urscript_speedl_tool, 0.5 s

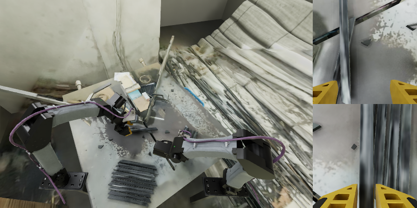R 128 746 288, 20 85 50, 90 3 -43, 15. L -136 717 395, 55 83 -9, 3 -12 -99, 53. Camera 804, 1 78 62, 100 -1 0

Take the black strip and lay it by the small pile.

speedl(in_tool([-0.019, -0.001, 0.026, 0.00, 0.01, 0.00]), a=5) # right
rq_move(255) # right
speedl(in_tool([0.000, -0.001, -0.001, 0.00, 0.00, -0.01]), a=5) # left
rq_move(108) # left
